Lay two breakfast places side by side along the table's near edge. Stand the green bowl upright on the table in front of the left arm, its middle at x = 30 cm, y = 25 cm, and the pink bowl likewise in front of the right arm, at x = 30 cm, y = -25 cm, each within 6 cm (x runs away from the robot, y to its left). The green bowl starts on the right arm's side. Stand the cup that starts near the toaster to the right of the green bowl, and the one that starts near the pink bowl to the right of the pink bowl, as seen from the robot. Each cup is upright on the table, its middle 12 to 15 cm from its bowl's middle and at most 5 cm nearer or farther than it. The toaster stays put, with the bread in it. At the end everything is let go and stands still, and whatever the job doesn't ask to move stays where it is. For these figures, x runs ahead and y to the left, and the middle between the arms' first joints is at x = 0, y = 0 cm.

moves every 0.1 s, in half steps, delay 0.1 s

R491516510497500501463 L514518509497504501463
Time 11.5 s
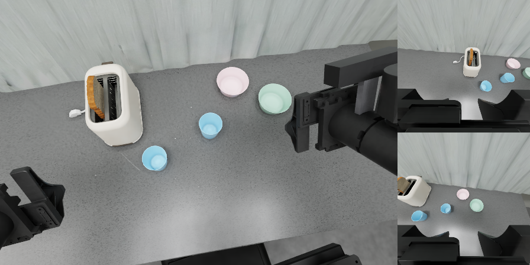C571 R552601292479569569595498530074 L431599257481567572597501525074

R480532517496500501463 L528534517495506503463
R468552528491502501477 L544554526491510503476
R461574532485502502500 L550578528484510503500
R458590533479504500507 L546600527476508503510
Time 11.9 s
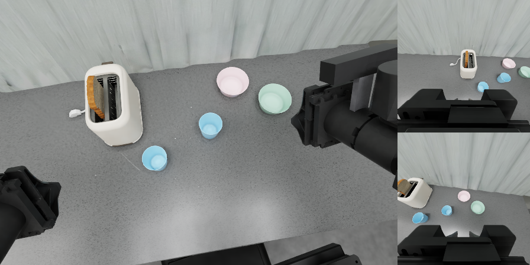C571 R548603295477569569595500531039 L437600261485565575598502518040

R463592532477506499500 L540610525474508504500
R463590530479506500500 L541606523474508504500
R465584533479508500500 L541600523475510507500
R464578535481508500500 L543598522475512507500
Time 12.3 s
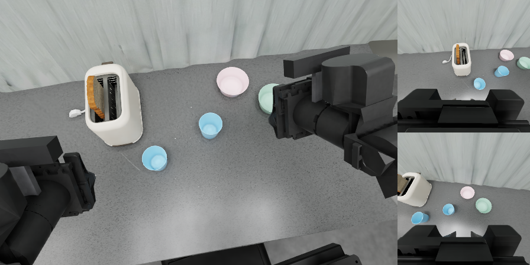C571 R543615299477576562595504531037 L445611266490571569599505509037

R461574536481508500500 L543598522474512509500
R461570538483508501500 L542596520474514509500
R460572536483508501500 L541592521476516511500
R460574534481508500500 L542586526477516512500
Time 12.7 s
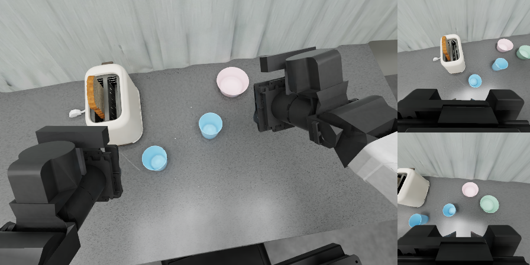C571 R537624305478580555596507528037 L454624270495579561600507500037

R461576532481506500500 L543578530479518512500
R461578532479506500500 L544572535482518511500
R460580527479506500500 L542570534484518512500
R458582527479504502500 L542574532484518512500
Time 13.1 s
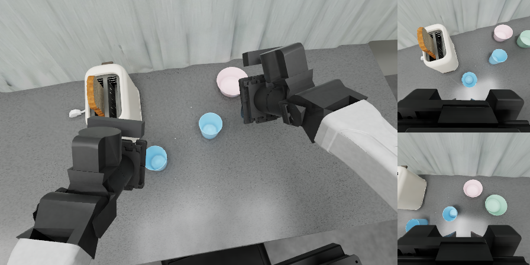C571 R531633312479584550596509525037 L462634275498584554599509490037

R458582520479504502500 L542576528482518511500
R470566507481504500500 L528558517486512510500
R472562504483502501500 L523554514488512511500
R472560502483502501500 L521550513489510509500
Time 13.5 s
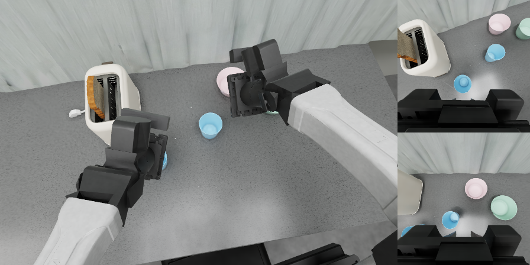C571 R527640316480586546597510523037 L468642279500587549598510482037

R472562504483502501500 L522554515489510509500
R477560495481500500500 L516550509489508509500
R481558488481500500500 L512548502489506509500
R481552486484500499500 L510540503491506508500
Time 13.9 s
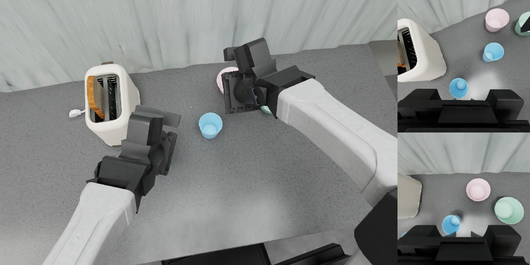C571 R524644320480587545597511521037 L472646282501588547597510478037

R481552486484500499500 L510540503491506508500
R482554484482498498500 L508540500491506508500
R484554484482498498500 L508542500491506508500
R489554482482500498500 L508540500491504508500
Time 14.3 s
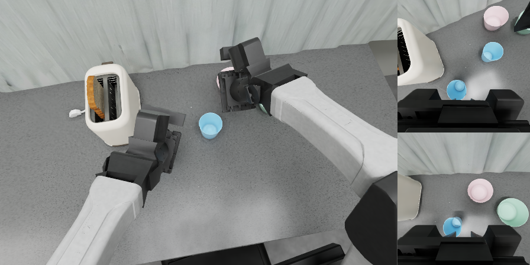C571 R522646322479587545597512521037 L474648283502589546597511476037

R490552478482500498500 L510540501491504508500
R491550476482500498500 L506536500491504508500
R491548476482498498500 L503534497491504508500
R491544474482498498500 L498530493491502508500
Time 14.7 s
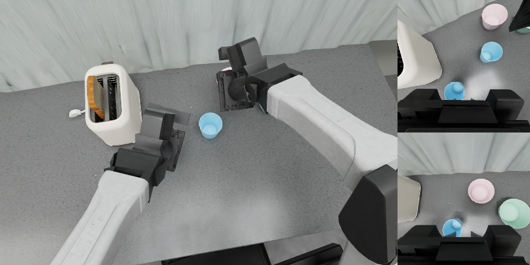C571 R522647322479587544597512521037 L476649284502589546596511475037

R494542473484498499500 L497530491491502508500
R494542471482498497500 L495530488491502508500
R494544471482498497500 L495530488491502508500
R496540472484498497500 L495526488493502508500
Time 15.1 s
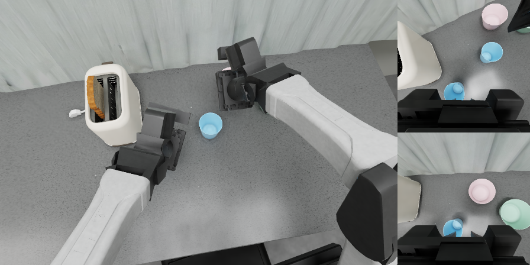C571 R521649322479588543597513521037 L475651284501589545596511475037

R501528477488500498500 L497518491494502505500
R502510486492500500500 L496508492
R504504493 L495504494
R506504495 L495504494
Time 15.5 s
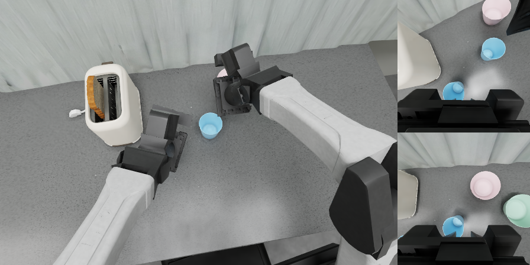C571 R520652319479590537597514521037 L475652284500590544596513473037

R504502501 L497504495
L497504495
R503502503 L497504495
R503500503 L497504495
L497504495
L497504495
L499504496
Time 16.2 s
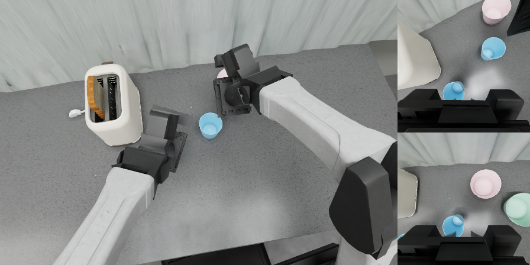C571 R520653319479591537597514521037 L475653284500590543595513473037

L499502496
L499502496
L499502497
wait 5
R498518499 L499520502
R494536498 L500538506
R492552500 L500552508
R492560500 L500552513
R492560500 L500538519507500498500
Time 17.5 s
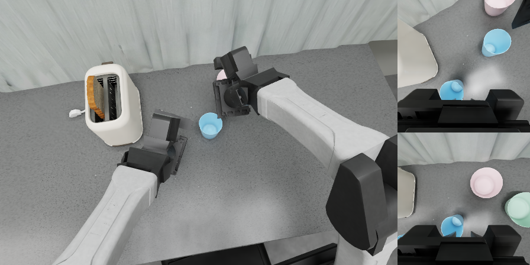C571 R520657319480591535597513521037 L475660281499592538595513472037

R492544500 L502518528511500497500
R489534503508502502500 L501512530513500498500
R486528504508502502500 L499510529513500498500
R486528504508500502500 L499514525511500497500
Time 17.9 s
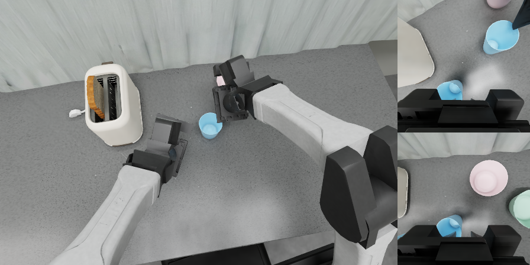C571 R520662318480592535597513520037 L475664282499592539595513473037

R489530503506500502500 L497516522509500499500
R492532500 L495514522509500499500
R492534498 L495514522509500499500
R492530498 L495510522509500499500
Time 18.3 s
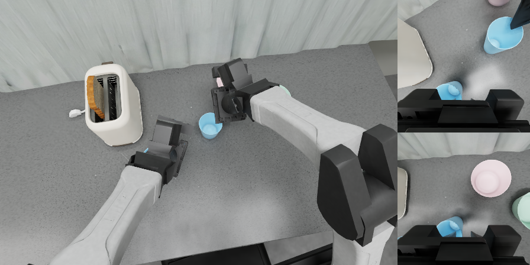C571 R520665318480591536597514521037 L475667282499592539595513472037

R492524498 L495504522509500499500
R492518500 L495500522509498499500
R492514500 L496496520509498499500
R492512498 L496498520509498499500
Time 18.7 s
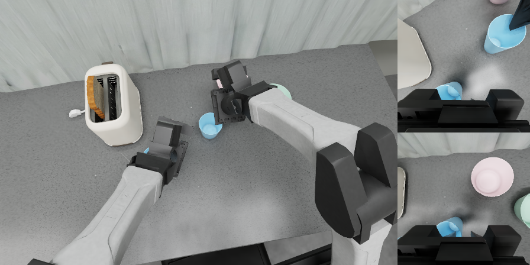C571 R519666318480591536597514521037 L475668282499592540595513472037

R494512498 L496498520507498498500
R494514498 L495498515507498498500
R496510499 L496498511
R497506501 L500498506
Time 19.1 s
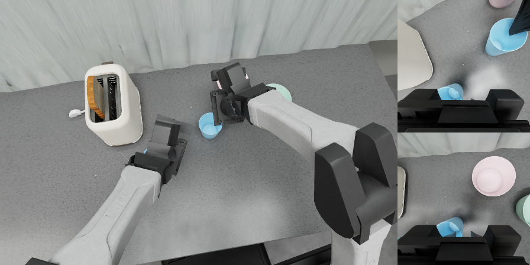C571 R519668318479591536597514521037 L474668284499591542596513474037

hold
hold
hold
R503502497
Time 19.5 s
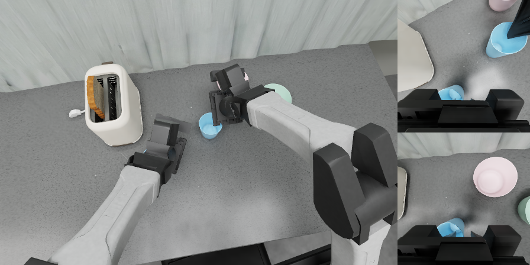C571 R518668318478590537597515521037 L474668285499590543596513474037

R503502497
hold
hold
hold
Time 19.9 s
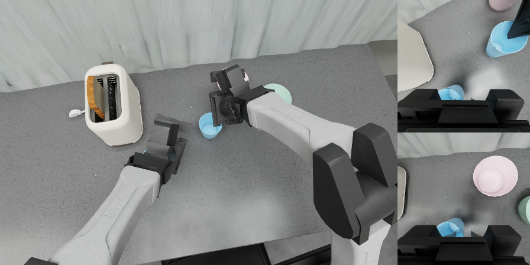C571 R518668318479590537597514521037 L474668285499590543596513474037

R502498501501500498462 L503498499500502500463
R502498501501500498462 L503498499500502500463
R502498501501500498477 L502498501500502500477
hold
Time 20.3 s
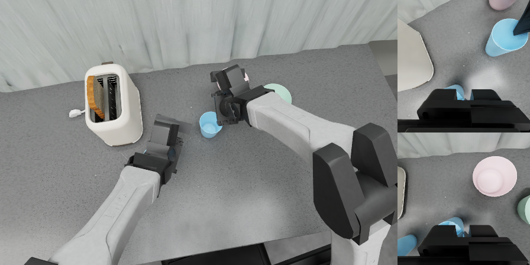C571 R518668318479590537597514521003 L474668285499590543595513473004

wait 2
R503476497 L501474496
R508454496 L500452492
R524434489 L501434475
R538416485 L502416461
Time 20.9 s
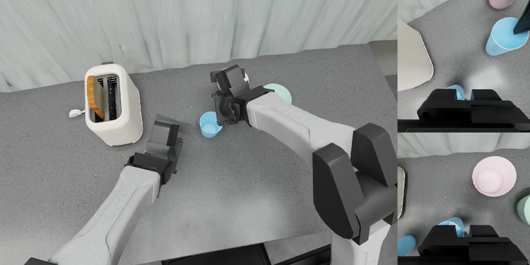C571 R519668317480591537597513520003 L474667283499591541595513473004

R535418488 L503424471
R526430498 L503444482
R518450502 L505470491
R516466497 L506484489
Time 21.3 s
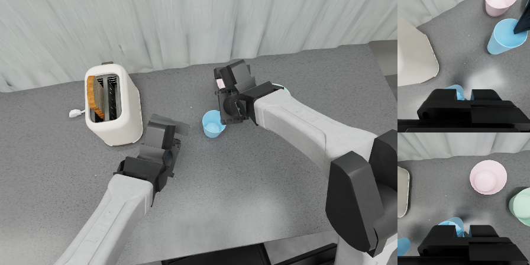C571 R521662317480591537597513520003 L473659281499590543595514473004

R516468497 L506484489
R515468498 L505484491
R513468500 L506484494
R506472502 L504484499
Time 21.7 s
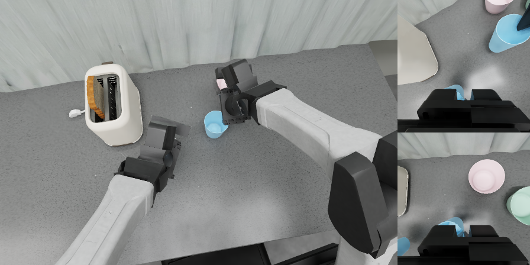C571 R523660316481591537597512520003 L474659279499591542595513472004

R500484500 L501486503
R497498497 L501492503
R497506495 L499496502
R497506497
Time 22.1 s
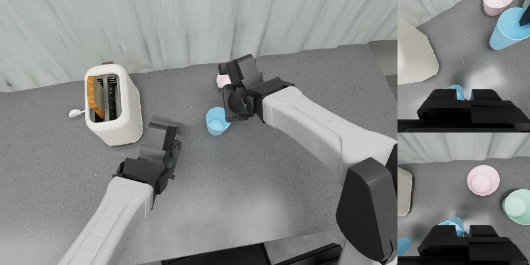C571 R523657316481590538597512521003 L474657280500590543595513472004

R496504499
R496504499
R496504499
R498504499
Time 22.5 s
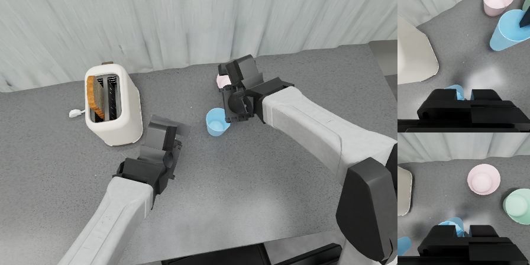C571 R523657316480590538597513521003 L474657279500590543595513473004

R497504501
R497504501
R497504501
R497504501
R497504501
R497504501
R499504502
R499504502
hold
R521504492500502500497 L500500494
R545506485500504500497 L500502485
R569506475500506500497 L500502475
R582488480506508502497 L501504469
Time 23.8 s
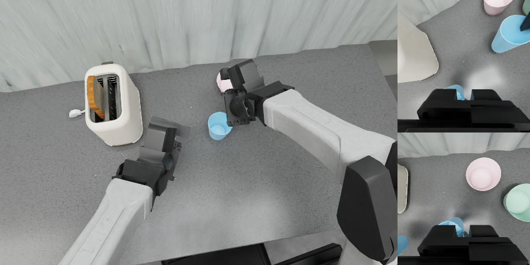C571 R528662311483593532598512519003 L473658277499591541595513473004

R578466497515508505497 L505502470503504499497
R571456508521506507497 L508502475504504499497
R568460509521504507497 L508500480507504498497
R571470501519504506497 L510500482507504498497
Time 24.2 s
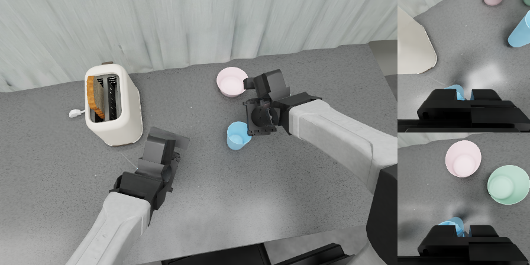C571 R542661306484593532598512512003 L473658270499592540595513472004

R575476496515506505497 L510502480507506498497
R575478494516506503497 L510502482507506498497
R575476496516506503497 L510504480507506498497
R575476496518504503497 L508504480507506498497
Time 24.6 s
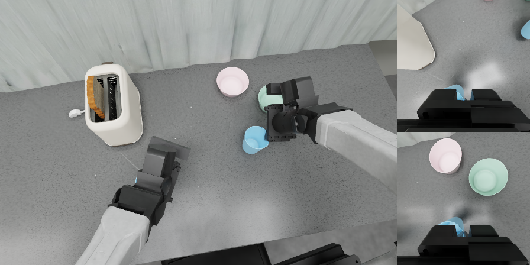C571 R555661301486593533599513507003 L473659264500592540595513470004

R575476496516504503497 L510506480507506498497
R575478496516504501497 L510506480507506498497
R575480494516504501497 L510508480507506498497
R576482492515504500497 L510510480507506498497
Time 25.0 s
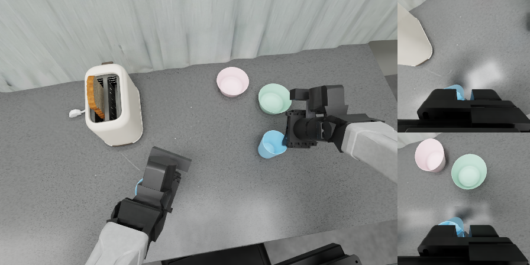C571 R568661297487593535599514501003 L474660258501592540594513468004

R578484491515504500497 L508512480507506498497
R580484492515504498497 L510512482507506498497
R579488489515502498497 L509514484507506498497
R576490490515502498497 L510516488507504498497
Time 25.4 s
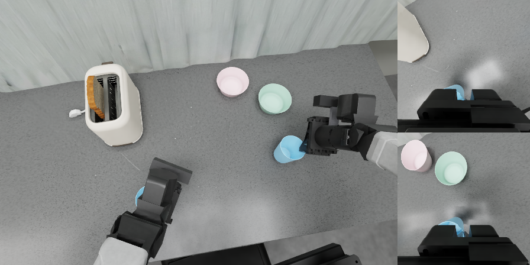C571 R581661292488593536599515495003 L474662253502592540593513466004

R552490500515498498497 L509512497507504498497
R546494502514496496497 L508516502507502498497
R541496504514496496497 L508516507509502499497
R543498503514498496497 L508518507507502498497
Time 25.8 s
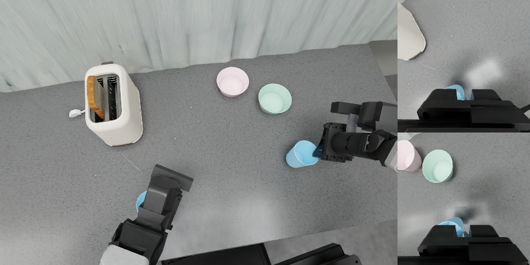C571 R589663289488592536599515494003 L474664250502592540593513465004

R541498504514500496497 L508516507507502498497
R529504507511498497497 L506514508507500498497
R517508512511496497497 L506516508
R513512512511496497497 L506516508
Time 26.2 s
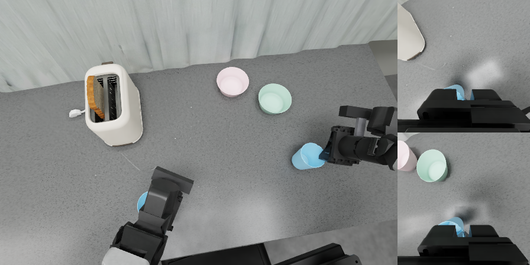C571 R593664288489592538599515493003 L474665250503591541593513465004

R512518508509498497497 L506516508
R513522504507498498497 L505518506
R515524505 L503522503
R516524503 L504524501
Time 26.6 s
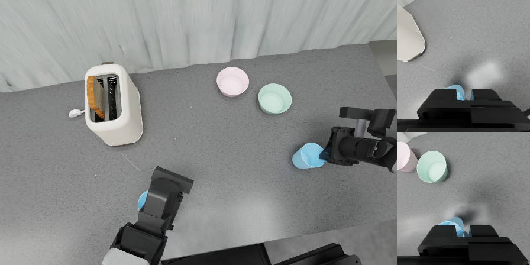C571 R594665288489591540599515494003 L474665251503590543593513466004

R511520504 L504524501
R509514505 L502524501
R506510506 L501524498
R506508506 L501524496
